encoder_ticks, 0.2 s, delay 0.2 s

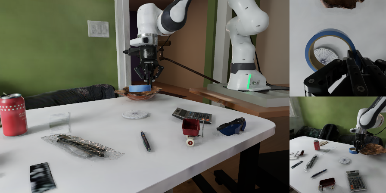R joints -4 19 12 -128 8 149 -86, 540 90 108, 0 12 -99, -100 9 1, 11. Camera 769 948 239, -23 -95 -20, -97 24 0
2004,2267,2180,587,2144,3746,1071,11

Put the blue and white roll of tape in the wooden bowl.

1939,2240,2167,544,2215,3774,1047,0
